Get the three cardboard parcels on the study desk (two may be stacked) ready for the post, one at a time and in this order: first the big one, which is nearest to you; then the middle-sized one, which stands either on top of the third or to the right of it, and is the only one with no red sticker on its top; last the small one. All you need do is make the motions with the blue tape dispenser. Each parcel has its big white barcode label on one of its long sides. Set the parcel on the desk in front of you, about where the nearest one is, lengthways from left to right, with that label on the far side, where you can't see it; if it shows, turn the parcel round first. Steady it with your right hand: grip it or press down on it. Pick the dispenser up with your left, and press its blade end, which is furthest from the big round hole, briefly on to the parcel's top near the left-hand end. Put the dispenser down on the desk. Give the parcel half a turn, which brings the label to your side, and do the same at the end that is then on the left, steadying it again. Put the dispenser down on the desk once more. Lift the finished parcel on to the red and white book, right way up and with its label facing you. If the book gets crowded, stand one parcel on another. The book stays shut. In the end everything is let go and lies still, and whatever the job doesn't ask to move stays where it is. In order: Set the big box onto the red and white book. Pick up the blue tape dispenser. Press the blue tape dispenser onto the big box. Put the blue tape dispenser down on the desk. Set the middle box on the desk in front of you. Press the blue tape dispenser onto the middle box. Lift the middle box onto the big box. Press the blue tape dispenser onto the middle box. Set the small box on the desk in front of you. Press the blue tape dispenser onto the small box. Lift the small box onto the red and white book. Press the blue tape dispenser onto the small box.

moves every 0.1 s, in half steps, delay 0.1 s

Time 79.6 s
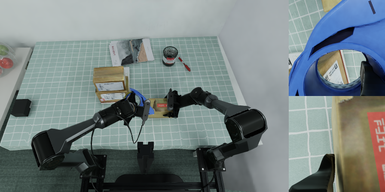C563 R529716338444582507502493600088 L487689321505593538489538408017

R446474502506494506500 L455482466473446435490
R438470503506492508500 L450500492469444435490
R438470505508492508500 L448510508471448437490
R448470506508492508500 L439536523484464457490
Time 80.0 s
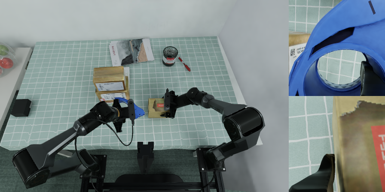C563 R524716338444583507503494600088 L476693318518596522523517404017

R458470504508492508500 L431556531495478476490
R468468503508492508500 L445562532502490490490
R470468501508492508500 L463560532504494498490
R472468501508492508500 L487542531504496500490
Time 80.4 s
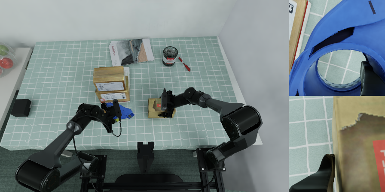C563 R522716338444583507503493600088 L465708319522597513531506405017

R472468503508492508500 L499528532504494500490
R474468503506492508500 L505512530508494496490
R478472501506494508500 L507506528510494494490
R484478501502508504494 L507498526512494495490
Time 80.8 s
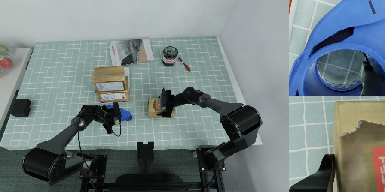C563 R520715339443582508501491600088 L464716319519598510531504405017

R492486502500522502494 L509494526512494495490
R500494510492556498500 L507490520508494494540
R511502517488576491500 L505488518506494494540
R513504515488566493500 L505486516506494494535
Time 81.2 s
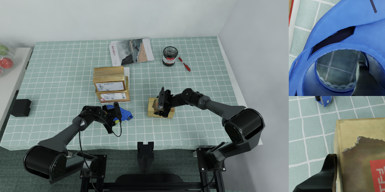C563 R518712339445582517522495597083 L464718320519597512531505405047

R517506513488560493500 L507482518508494494516
R516506511490552496500 L507480518508494494505
R516506509488558493500 L505480518508494494500
R513504513490558496500 L505482516508494494500
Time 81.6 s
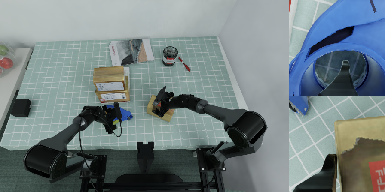C563 R519713339456586526551500586083 L464718320520597512531505405063

R515502513488566493500 L505482516508496494500
R515500517492562494500 L503486514506498496500
R519502517488578489500 L502490508
R523504515480592489500 L502496504
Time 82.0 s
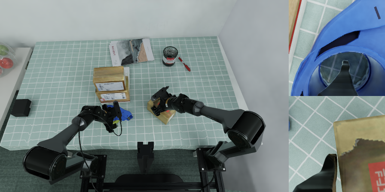C563 R520712341470589534578502562083 L465716322522597515534507406063

R527504513474608489500
R532504507468612491500
R534506502462612492500
R534508496458610500500
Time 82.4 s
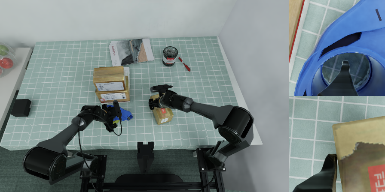C563 R522712342494595529600504506083 L465716323522596515534507406063

R533508489454608506500
R531508487449606516500 L500502496502504498500
R527508485447604524500 L500504492502506494500
R523508483446598538500 L503506484505510488500
